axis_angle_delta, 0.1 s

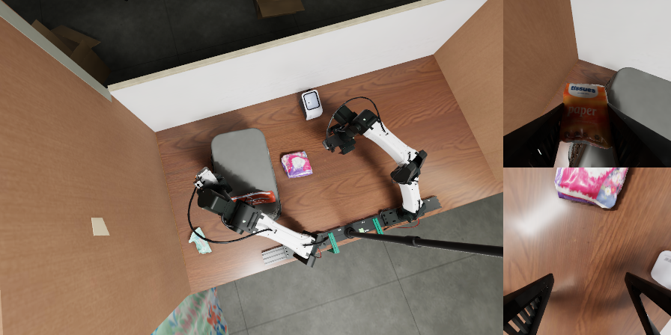R 410 -26 128, -3 14 -99, 98 21 0, 92. L 366 571 363, 75 30 -59, 38 -93 0, 53. Camera 183 463 1190, 21 -7 -97, -29 -96 0

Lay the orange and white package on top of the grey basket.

right gripper: 9.3
left position: 5.8 -7.0 -0.1; rotation: 0.02 0.07 -1.00 13.0; gripper: 4.9
